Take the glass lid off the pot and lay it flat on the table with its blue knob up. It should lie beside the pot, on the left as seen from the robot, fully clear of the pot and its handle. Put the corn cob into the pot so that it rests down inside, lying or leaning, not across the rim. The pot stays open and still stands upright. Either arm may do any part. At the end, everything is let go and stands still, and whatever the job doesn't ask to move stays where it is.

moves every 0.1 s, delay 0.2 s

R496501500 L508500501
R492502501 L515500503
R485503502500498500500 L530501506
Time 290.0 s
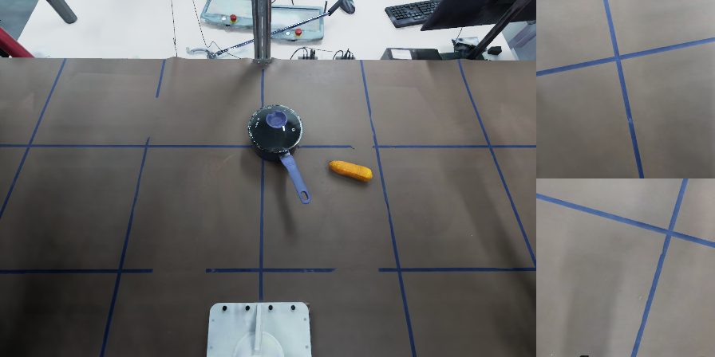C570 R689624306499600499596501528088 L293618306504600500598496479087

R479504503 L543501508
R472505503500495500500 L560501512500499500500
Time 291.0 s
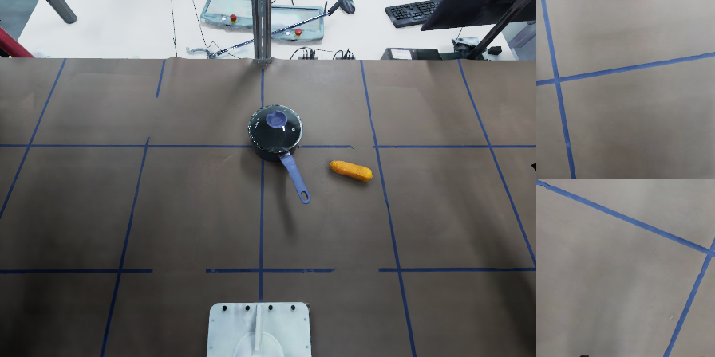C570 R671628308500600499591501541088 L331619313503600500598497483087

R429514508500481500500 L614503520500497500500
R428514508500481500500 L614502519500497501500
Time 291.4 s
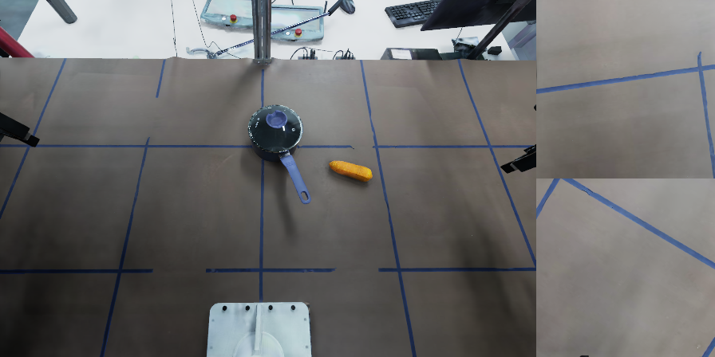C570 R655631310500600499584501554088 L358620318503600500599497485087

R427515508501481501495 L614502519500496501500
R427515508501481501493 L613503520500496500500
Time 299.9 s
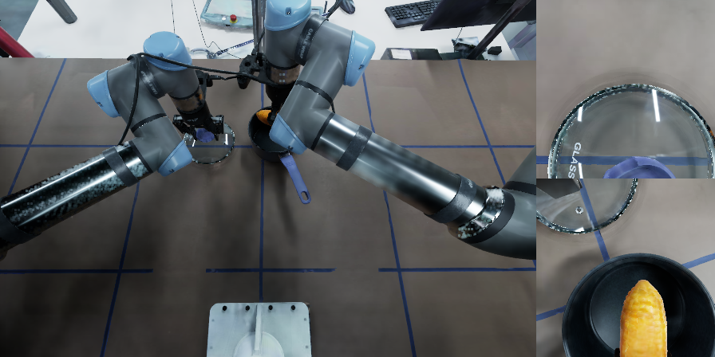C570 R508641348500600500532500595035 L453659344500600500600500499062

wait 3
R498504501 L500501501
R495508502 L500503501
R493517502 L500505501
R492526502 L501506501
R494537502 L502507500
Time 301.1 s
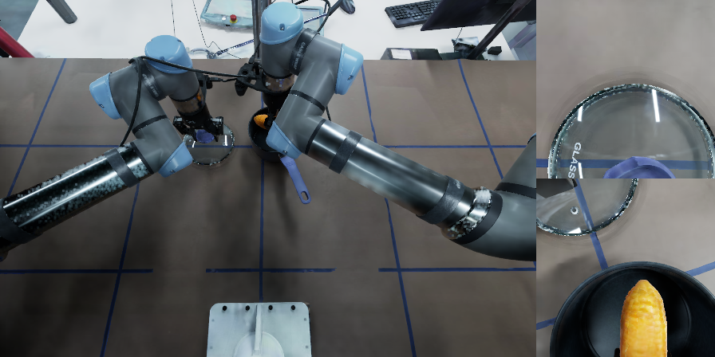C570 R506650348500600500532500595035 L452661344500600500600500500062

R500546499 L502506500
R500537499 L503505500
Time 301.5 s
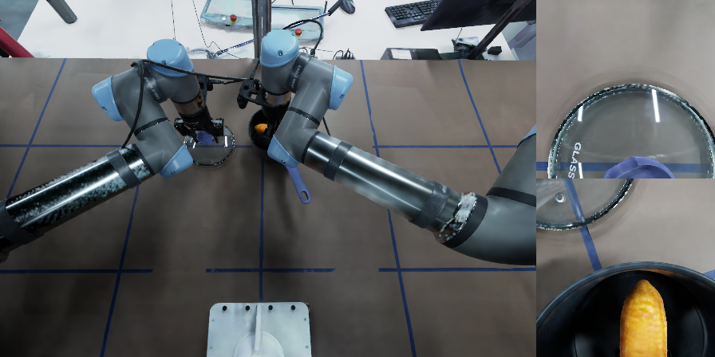C570 R506662349500600500532500595035 L452663344500600500600500500062

R500512500 L503501500
R500506500 L503500500
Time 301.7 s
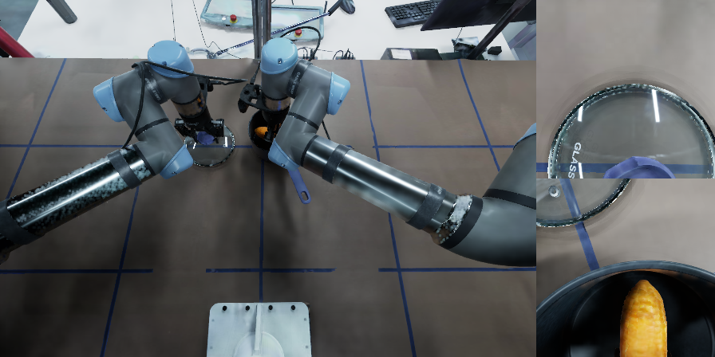C570 R506666348500600500532500595035 L452663344500600500600500500062

R500503500 L502500500
hold
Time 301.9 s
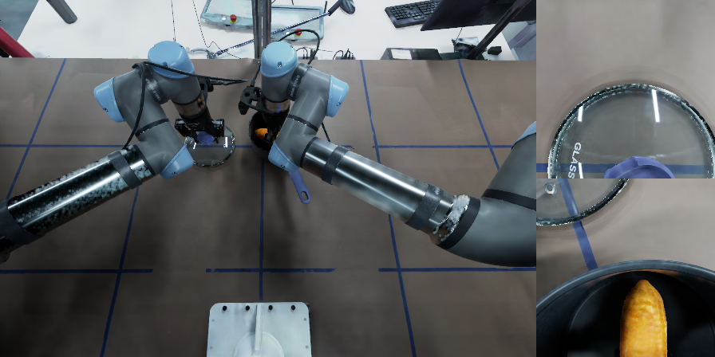C570 R506667348500600500532500595035 L452664344500600500600500500062

hold
hold
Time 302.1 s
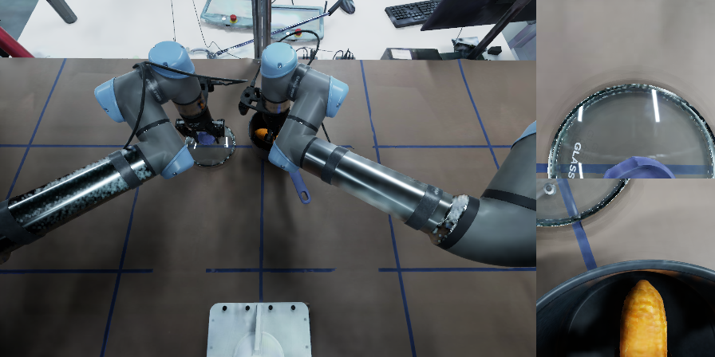C570 R506668348500600500532500595034 L453664344500600500600500499062

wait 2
R500500500500500500523 L500499500500500500525
R500499500500500500523 L500499500500500500525
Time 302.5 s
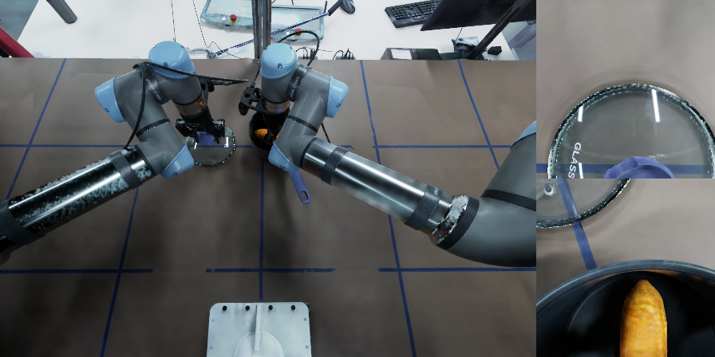C570 R506668348500600500532500595034 L453664344500600500600500499062

R500499500500500500523 L500499500500500500525
R500499500500500500523 L500499500500500500525
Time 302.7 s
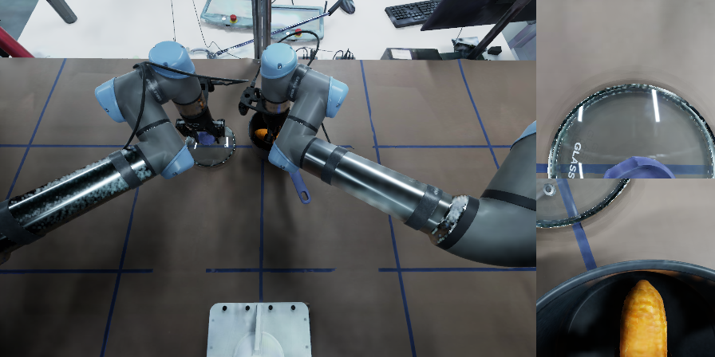C570 R506668348500600500532500595034 L453664344500600500600500499062

R500493500500500500523 L500494500500500500523
R500487500500500500507 L499490500500500500507
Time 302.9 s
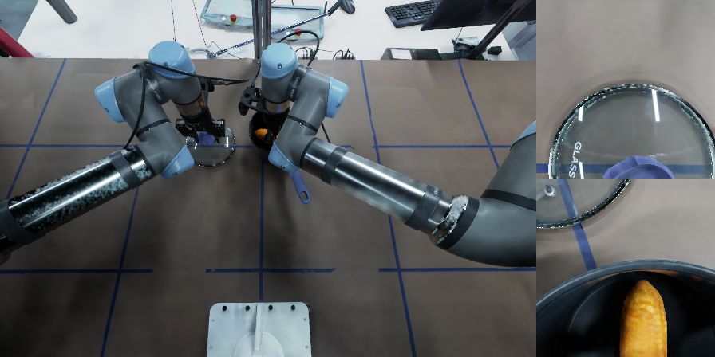C570 R506668348500600500532500595043 L453663344500600500600500499072

R500475500 L499481500
R502465500 L498473501
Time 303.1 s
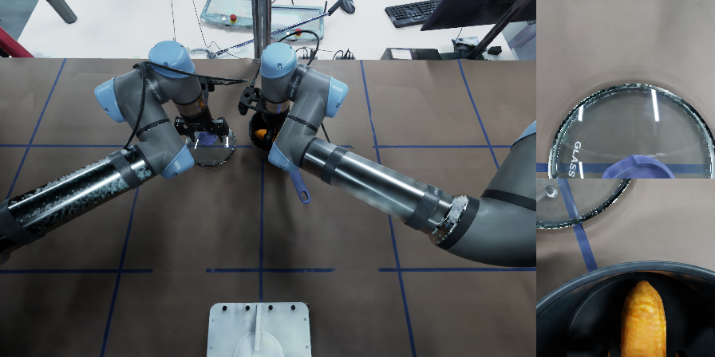C570 R505667348500600500532500595058 L453663344500600500600500499087

R504450502 L497464500
R504439502 L496456499
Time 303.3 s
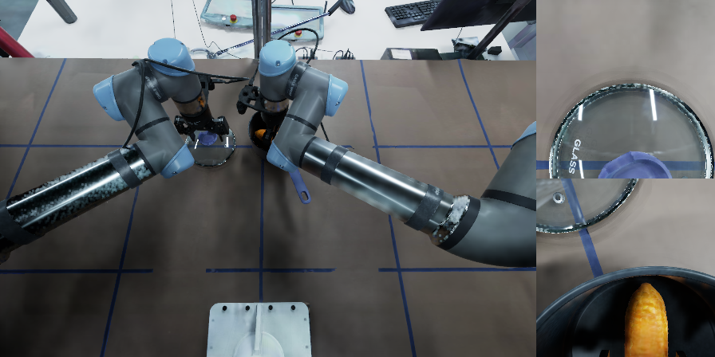C570 R505665348500600500532500595058 L453661344500600500600500499087

R505428499 L494449493
R507420496 L492445488
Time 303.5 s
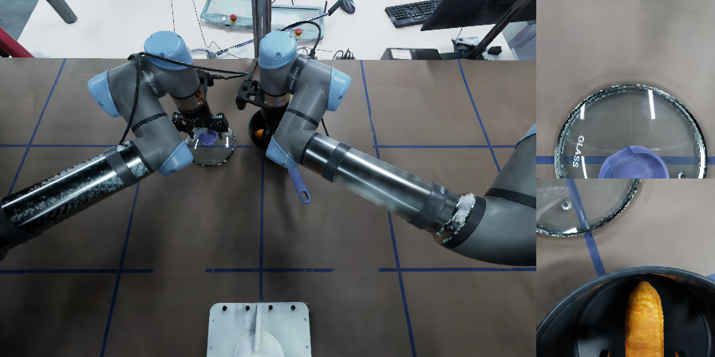C570 R505660348500600500532500595058 L453657344500600500600500499087

R512423489 L489448482
R516427483 L487452478
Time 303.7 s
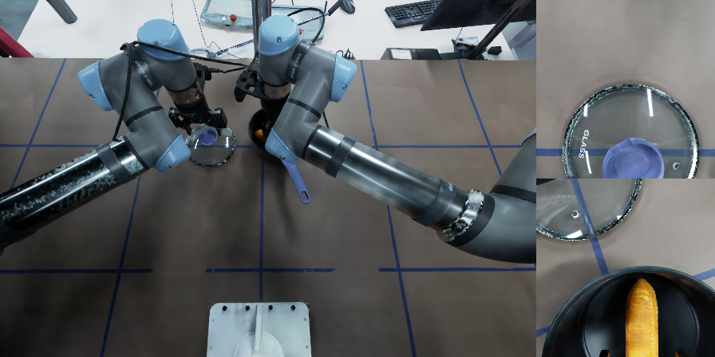C570 R505651348500600500532500595058 L453651344500600500600500499087

R519440479 L486460477
R520451476 L486468477
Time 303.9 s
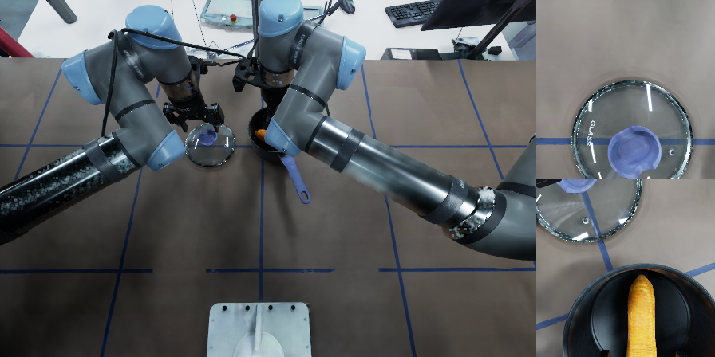C570 R505642347500600500532500595058 L452644342500600500600500499087

R518464479 L488476480
R516474482 L490482484
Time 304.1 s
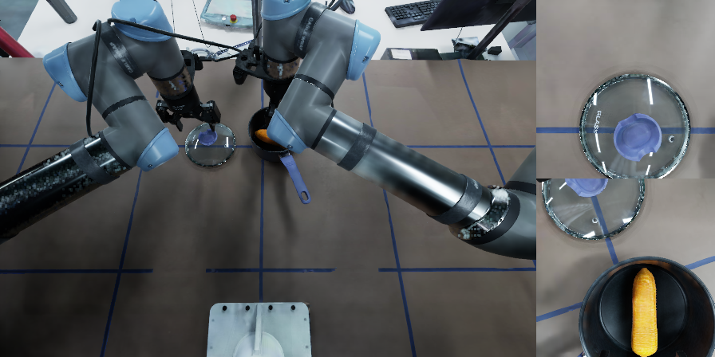C570 R507634344500600500532500595058 L451639339500600500600500499087

R512483488 L492489489
R509490494 L494494494
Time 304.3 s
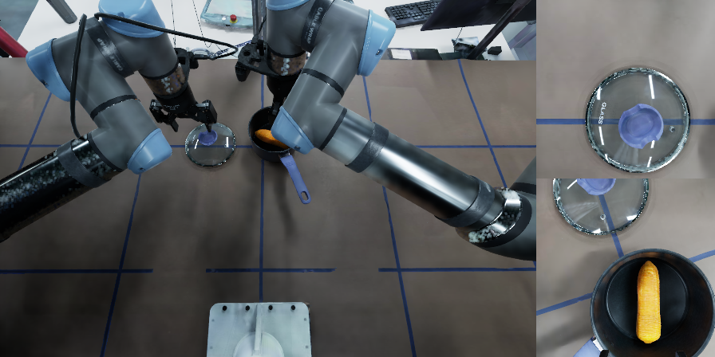C570 R509629341500600500532500595058 L450636336500600500600500499087

R506495497 L496497497
R504498500 L497499499
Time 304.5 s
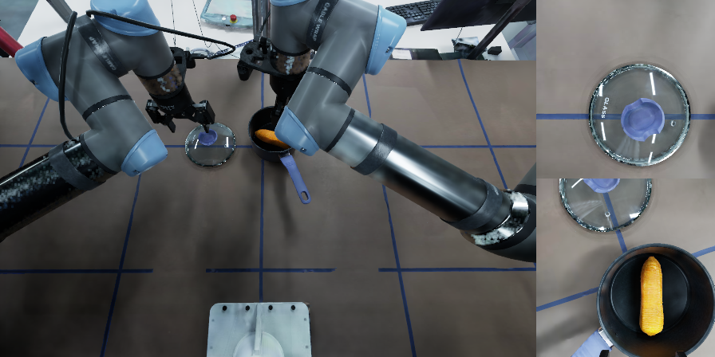C570 R510626339500600500532500595058 L449634335500600500600500499087

R503499501 L497500499
R503500501 L497501500
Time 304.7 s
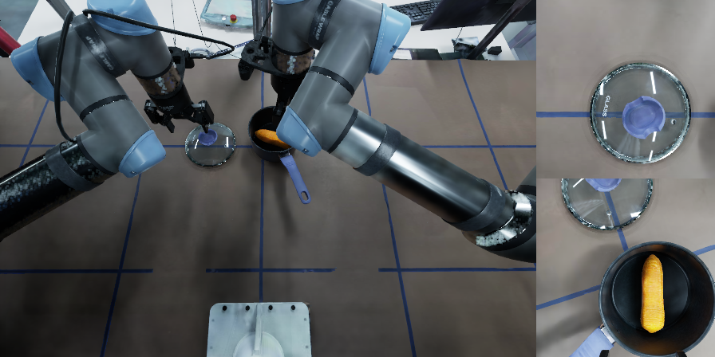C570 R511626339500600500532500595058 L449633334500600500600500499087

R503500501 L498501500
R502500501
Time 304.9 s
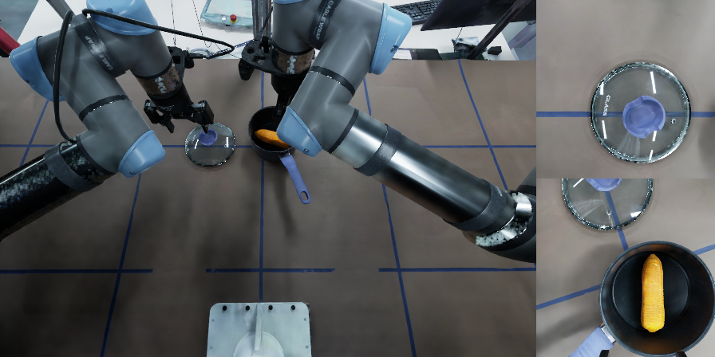C570 R511625339500600500532500595058 L449633334500600500600500499087

hold
hold
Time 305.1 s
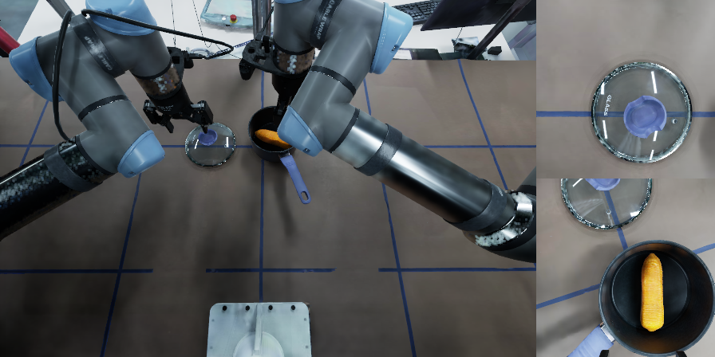C570 R512625339500600500532500595058 L448633334500600500600500499087

hold
hold
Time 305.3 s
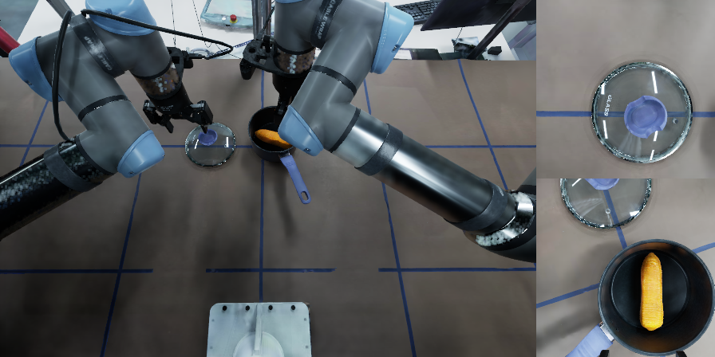C570 R512625339500600500532500595058 L448633334500600500600500499087

hold
hold
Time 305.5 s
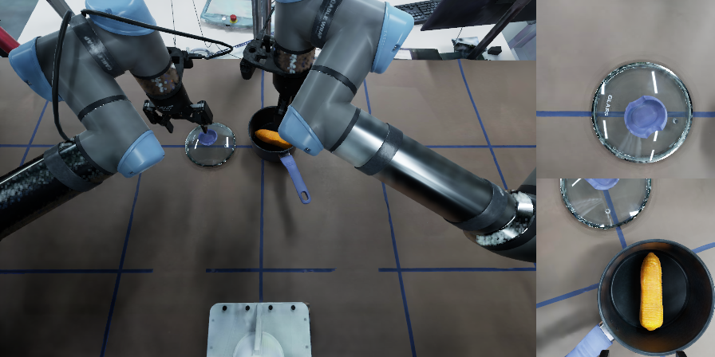C570 R512625339500600500532500595058 L448633334500600500600500499087

hold
hold
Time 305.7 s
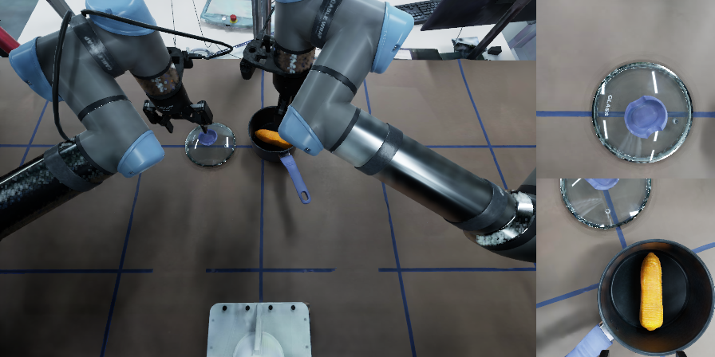C570 R512625339500600500532500595058 L448633334500600500600500499087

hold
hold
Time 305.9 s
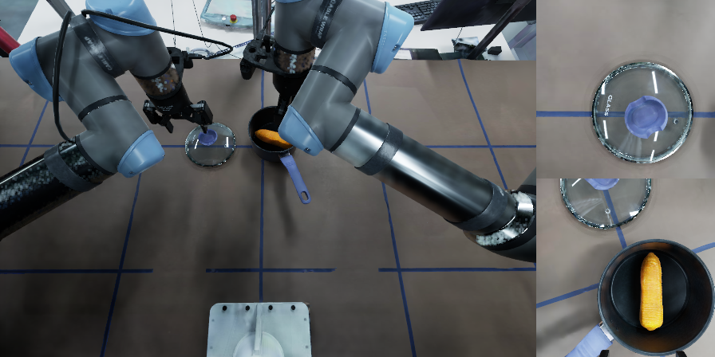C570 R512625339500600500532500595058 L448634334500600500600500499087

hold
hold
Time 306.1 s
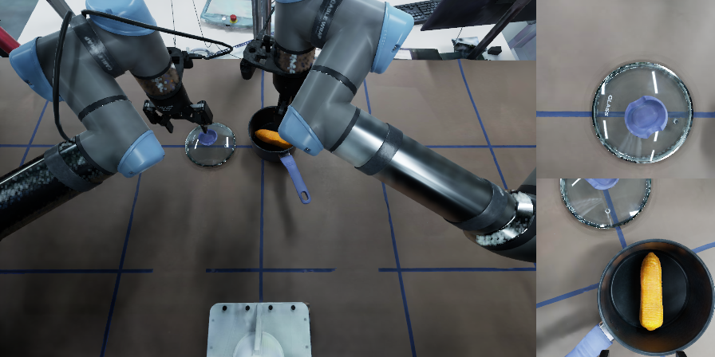C570 R512625339500600500532500595058 L448634334500600500600500499087

hold
hold
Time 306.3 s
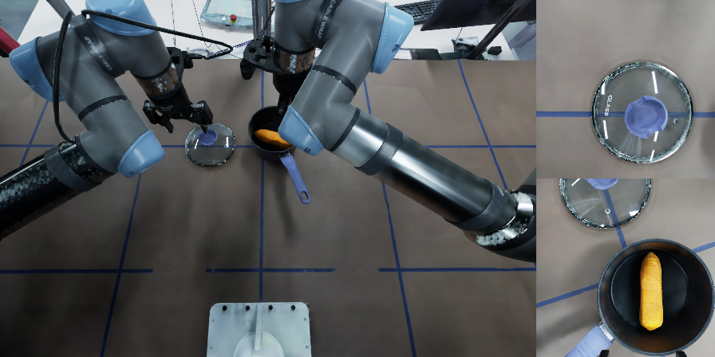C570 R512625339500600500532500595058 L448634334500600500600500499087

done
